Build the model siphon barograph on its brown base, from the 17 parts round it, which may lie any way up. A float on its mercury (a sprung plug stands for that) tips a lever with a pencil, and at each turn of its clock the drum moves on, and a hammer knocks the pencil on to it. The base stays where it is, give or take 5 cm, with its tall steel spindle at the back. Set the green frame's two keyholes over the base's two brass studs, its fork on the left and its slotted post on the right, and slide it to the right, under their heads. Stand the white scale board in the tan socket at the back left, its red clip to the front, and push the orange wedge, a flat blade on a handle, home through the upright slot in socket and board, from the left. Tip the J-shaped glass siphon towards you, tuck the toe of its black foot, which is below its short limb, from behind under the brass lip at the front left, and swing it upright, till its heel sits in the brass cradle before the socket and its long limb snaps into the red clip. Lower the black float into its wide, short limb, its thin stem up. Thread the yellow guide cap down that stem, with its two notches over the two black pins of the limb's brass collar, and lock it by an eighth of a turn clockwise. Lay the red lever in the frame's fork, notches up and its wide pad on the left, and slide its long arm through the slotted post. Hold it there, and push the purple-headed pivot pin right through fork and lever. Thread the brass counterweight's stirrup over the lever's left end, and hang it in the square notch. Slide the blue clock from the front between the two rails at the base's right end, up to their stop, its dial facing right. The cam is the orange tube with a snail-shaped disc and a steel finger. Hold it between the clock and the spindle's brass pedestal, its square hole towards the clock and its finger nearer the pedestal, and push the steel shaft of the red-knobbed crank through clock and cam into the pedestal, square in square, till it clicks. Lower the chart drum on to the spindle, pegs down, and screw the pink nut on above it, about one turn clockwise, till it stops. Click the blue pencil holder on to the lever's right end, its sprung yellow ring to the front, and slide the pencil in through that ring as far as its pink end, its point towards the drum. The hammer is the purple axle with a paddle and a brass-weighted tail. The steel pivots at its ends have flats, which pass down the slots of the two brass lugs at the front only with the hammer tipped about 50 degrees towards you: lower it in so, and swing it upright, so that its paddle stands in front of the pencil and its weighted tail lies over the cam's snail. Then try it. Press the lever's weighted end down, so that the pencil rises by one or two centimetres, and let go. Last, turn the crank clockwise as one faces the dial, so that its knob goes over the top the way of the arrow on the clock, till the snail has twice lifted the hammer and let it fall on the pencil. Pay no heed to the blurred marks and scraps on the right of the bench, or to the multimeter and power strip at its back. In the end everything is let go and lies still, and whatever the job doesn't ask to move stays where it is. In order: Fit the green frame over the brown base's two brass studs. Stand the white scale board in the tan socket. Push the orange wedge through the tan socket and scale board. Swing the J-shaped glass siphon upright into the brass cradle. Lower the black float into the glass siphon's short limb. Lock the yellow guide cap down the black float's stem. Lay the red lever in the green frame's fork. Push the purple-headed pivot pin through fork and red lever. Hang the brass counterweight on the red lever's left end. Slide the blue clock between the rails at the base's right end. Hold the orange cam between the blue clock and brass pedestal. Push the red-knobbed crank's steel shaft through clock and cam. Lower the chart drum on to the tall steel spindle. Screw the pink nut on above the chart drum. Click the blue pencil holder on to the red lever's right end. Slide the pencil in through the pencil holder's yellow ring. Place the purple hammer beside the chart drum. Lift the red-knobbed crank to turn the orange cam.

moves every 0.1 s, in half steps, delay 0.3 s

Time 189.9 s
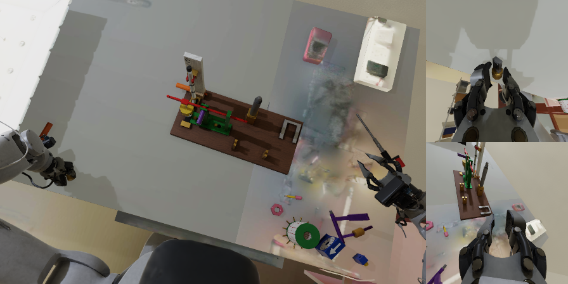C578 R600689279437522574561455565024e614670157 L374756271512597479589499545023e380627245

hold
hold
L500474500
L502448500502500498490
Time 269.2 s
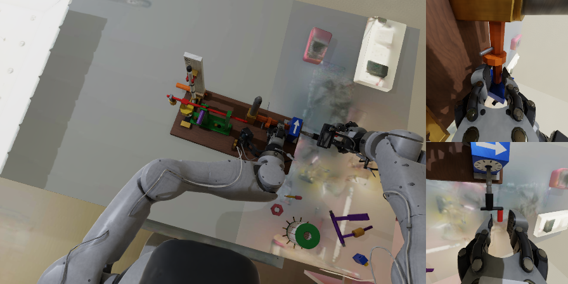C578 R599729305469586541528467590031e598638211 L558739316528548583516412545019e467678262

R502522510501500506500
R504526507501498506500
R501522506
R501514506e489506517
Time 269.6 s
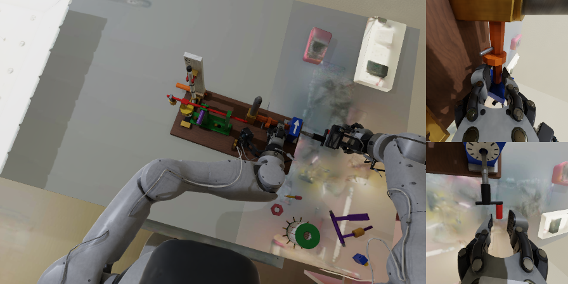C578 R603733306464583542531468589031e599644213 L558739316528548583516412545019e467678262

R497510507e487500515
R497510505
R495510505
R495510507
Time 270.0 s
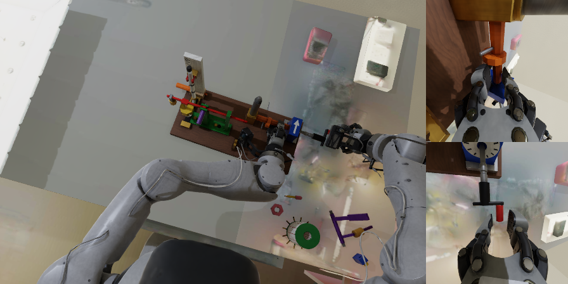C578 R603737307462582543531468589031e599648215 L558739316528548583516412545019e467678262

R495512507
R493508506
R497504505
R497500505
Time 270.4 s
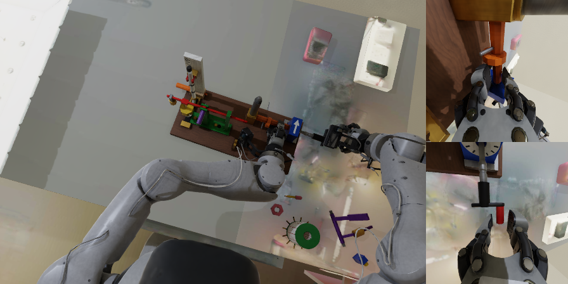C578 R603739307462582542531468590031e598648217 L558739316528548583516412545019e467678262

R497500503500500502468
R497500503500500502468
R498500502500500500480
R498500502500500500484
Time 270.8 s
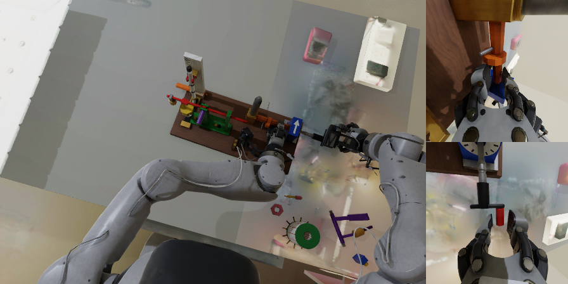C578 R603739308463582542531468590025e597649218 L558739316528548583516412545019e467678262

R498500502500500500484
R500500502500500500484
hold
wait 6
R492498502 L500500500500500500514
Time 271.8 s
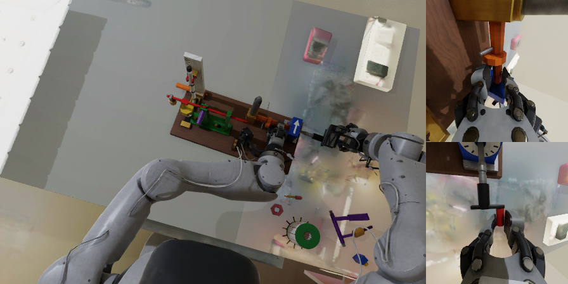C578 R603740308462582542531468590016e597649218 L558739317528548583516412545019e467678262

R486498503
R481498506
R477496507 L500500500500500500491
R475494507 L500500500500500500489
R479494507 L502500500500500500492
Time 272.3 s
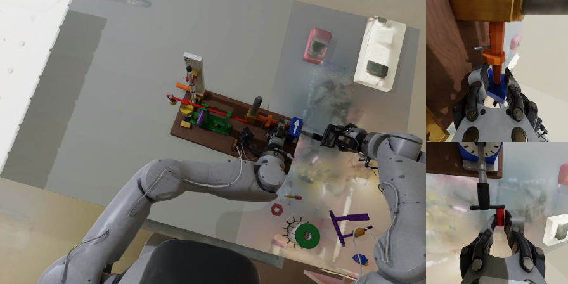C578 R602740308463583542531468590016e597649218 L558739317528548583516412545030e467678262

R485496505 Le494512501
R488496503 Le492514502
R490496500
R490500502
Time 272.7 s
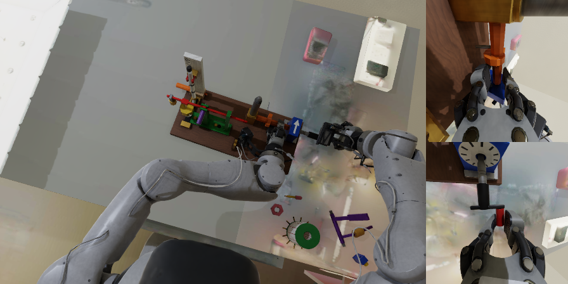C578 R598739309462582542531468590016e597648218 L558738317528548583516412545021e467678262

R493506504e488496511
R495506503e488496511
R496502501
R492498502
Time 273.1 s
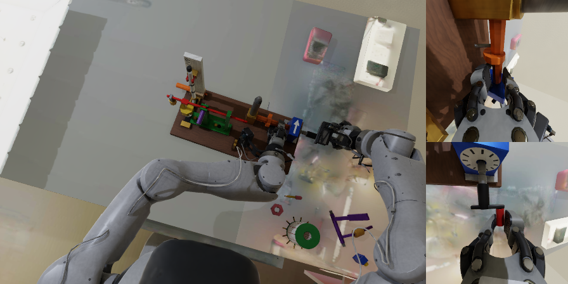C578 R597739310462582543531468589016e596647219 L559738316529548583516412545020e466680262

R492498500
R494498499
R494498501
hold
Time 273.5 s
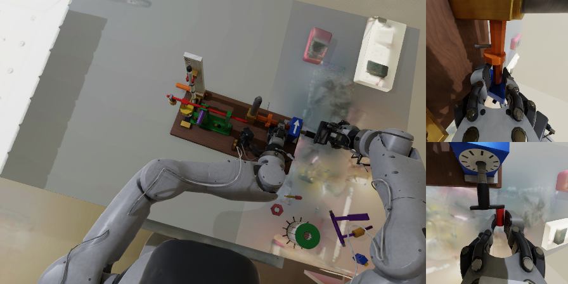C578 R596739310463583542531468590016e595647220 L558738317529548583516412545020e466680262

hold
hold
hold
R500498498499502496490
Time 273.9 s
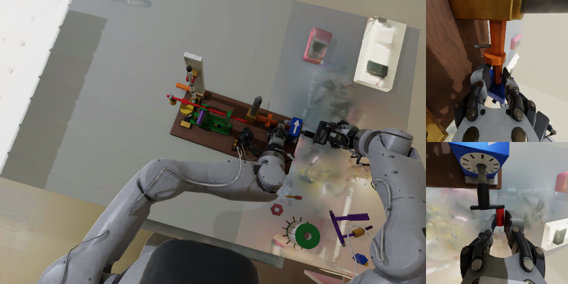C578 R596739310462582542531468590016e595646220 L558738317529548583516412545020e466680262

R502498498498502492490
R502502500
R502508502
R502512500
R502512498
R502512498
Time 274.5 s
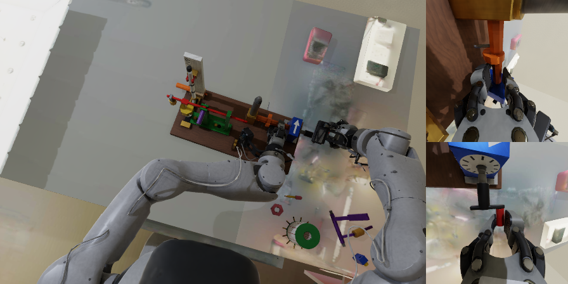C578 R595739310465584542530468590016e594645220 L558739316528548583516412545020e466680262

R502512498 Le492510502
R502512498 Le492512502
R501512496
R501512494
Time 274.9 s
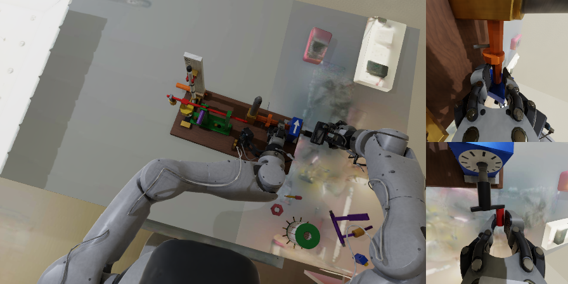C578 R595741310465584542530468590016e594646220 L558738317528548583516412545020e466680262

R501512494
R499510496
R499506496
R500504498
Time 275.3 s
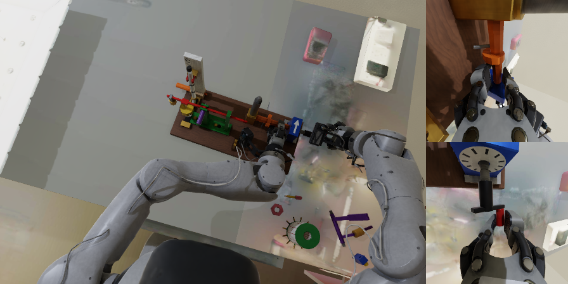C578 R595742310465584542530467590016e594646220 L558739316528548583516412545020e466682262

hold
hold
hold
R500506498
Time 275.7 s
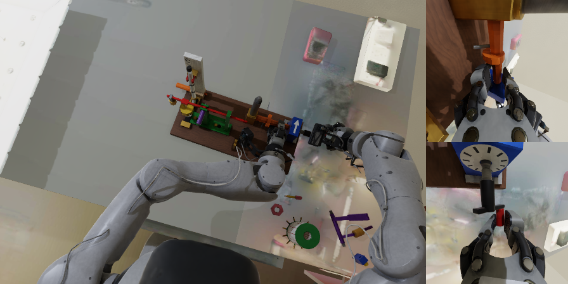C578 R594743310465584542530467590016e594647220 L558739317528548583516412545020e466682262

R497508497
R497508497
R497508495
R497506495
R495506495
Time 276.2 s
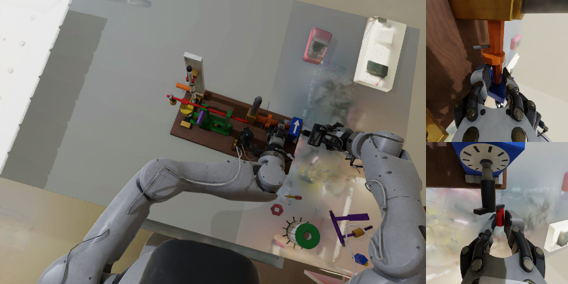C578 R594744310466584542530467589016e594647220 L558738317528548583516412545020e466682262

R498500500
R499496504
R499492506
R499492506 Le492510502
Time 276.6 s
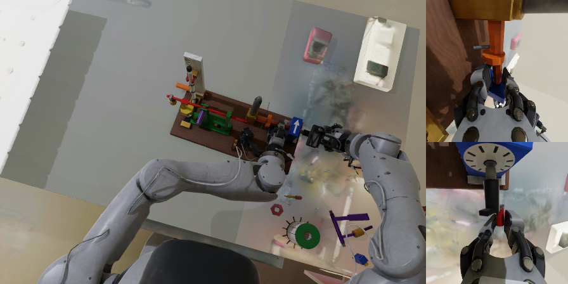C578 R593745309466584542530468590016e594647220 L558739317528548583516412545020e466682262

R499496504 Le492512502
R496500501
hold
hold
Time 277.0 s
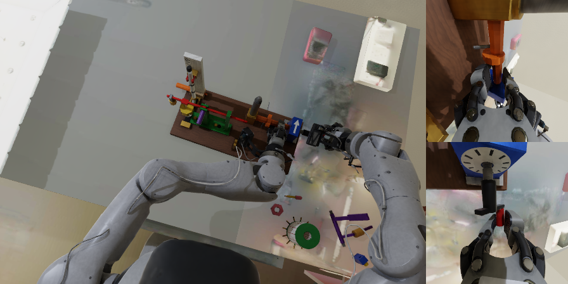C578 R593744310466584542531468590016e594647221 L558738317529548583516412545020e465682262

hold
hold
L500500500500500500505
L498500500500500500505
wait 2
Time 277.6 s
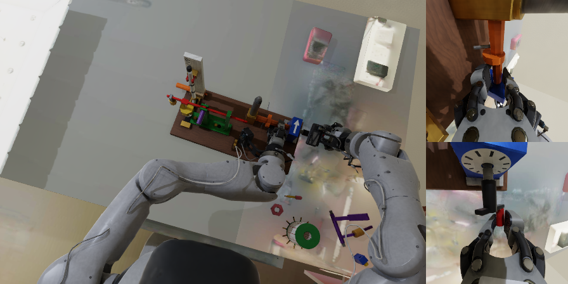C578 R593744310466584542531468590016e594647221 L558738317528548583516412545021e465683262

hold
hold
hold
hold
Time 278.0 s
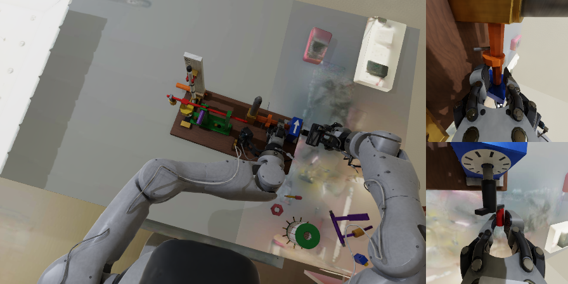C578 R593744310466584542531468590016e594646221 L558739317528548583516412545024e465683262

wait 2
R500500500500502500490
R502500500500504498490
R502500498
hold
R502502500
R500504500
R498502500
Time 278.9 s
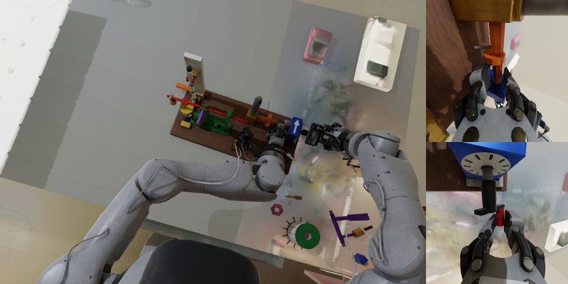C578 R593744310467584543532467589016e594646220 L558739317528548583516412545024e465683262

R498500502
R496502501
R494504499
R492502502
R493498504
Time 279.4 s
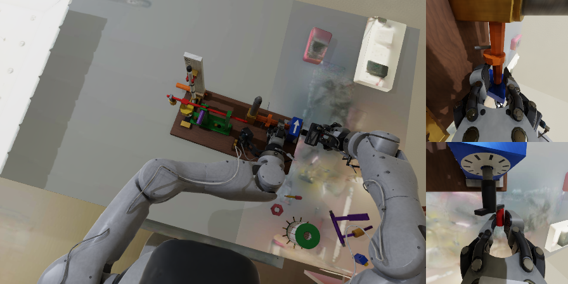C578 R593744310467584543532467589016e594646220 L558739317528548583516412545024e465683262

R495498505
R493498504
R493498504
R495498503 Le496510499
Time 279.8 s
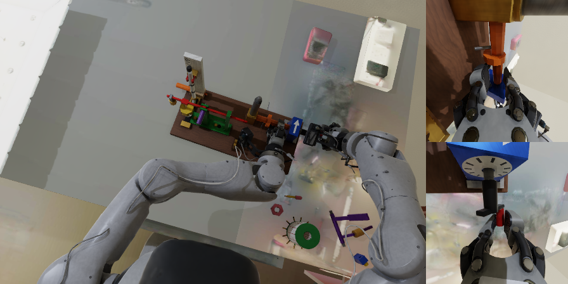C578 R592745310467585542532468589016e594646221 L558739317528548583516412545024e465683262

R495498503 Le496510499
R495498503
R495498503
R495498503
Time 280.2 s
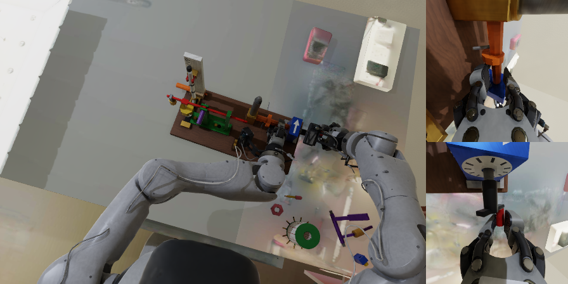C578 R592745310468585542532468589016e593645221 L558738317529548583516412545024e465684262

R495498503
R495498503
R495498503
R495498503
R495498503
R495498503
R495498503
R497498503500502500490
R498496502500504498490
R496498501
R494500499
R498500498
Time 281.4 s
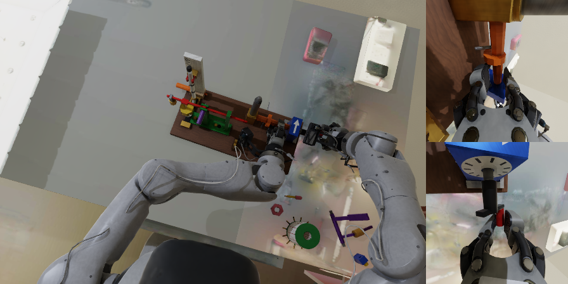C578 R592745310469585542533468589016e593645221 L558738317528548583516412545024e465684261

R498498502
R498498502
R498500500
hold
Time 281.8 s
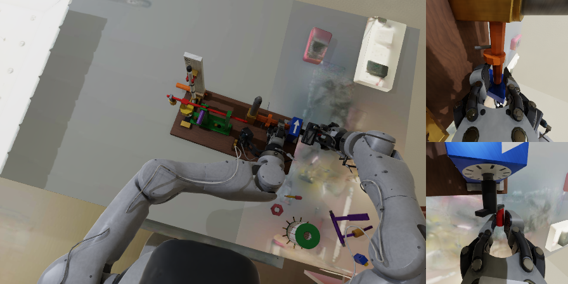C578 R591744310469585543533467589016e593645221 L558738317528548583516412545024e465684261

hold
hold
hold
R500500500 L500500500500500500508
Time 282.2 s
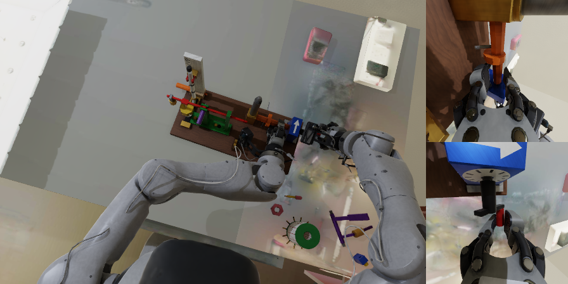C578 R590744310469585543533467589016e593644221 L558738317528548583516412545024e465684261

R496500501 L500500500500500500508
R494500501 L500500500500500500505
R493500504
R495500503
R494500501
R494498501
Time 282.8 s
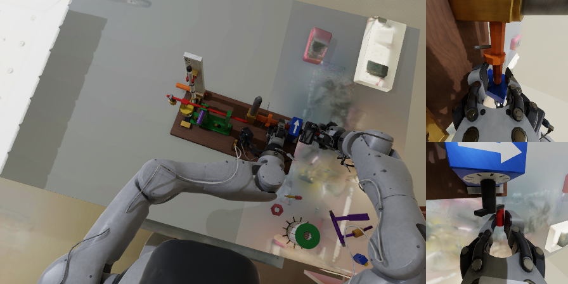C578 R589744311469585543533468589016e593644221 L558738317528548583516412545031e465684261

R496498501
R496500501
R496500501
R496500501
